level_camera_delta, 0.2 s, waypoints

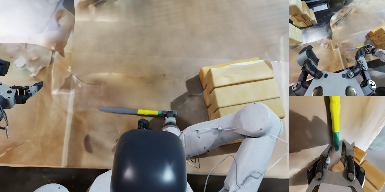R 96 1427 288, -2 79 62, 4 -61 79, 31. L -346 951 304, 24 57 78, 95 1 -30, 120. Camera 1458, 0 97 25, 100 0 0

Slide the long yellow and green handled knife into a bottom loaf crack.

R501505503500500500496
